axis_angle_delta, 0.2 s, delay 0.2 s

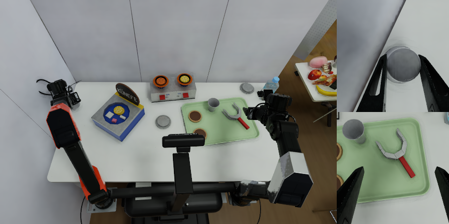R 300 -352 228, 76 0 -65, 0 -100 0, 81. L 458 538 89, 64 30 -71, 42 -91 0, 35. Camera -169 40 955, 53 -2 -85, -1 -100 1

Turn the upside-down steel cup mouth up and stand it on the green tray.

right position: 0.1 0.6 -0.3; rotation: 0.98 0.17 -0.06 2.3; gripper: 8.1
left position: -0.5 -1.0 0.9; rotation: -1.00 -0.08 -0.02 1.8; gripper: 2.1
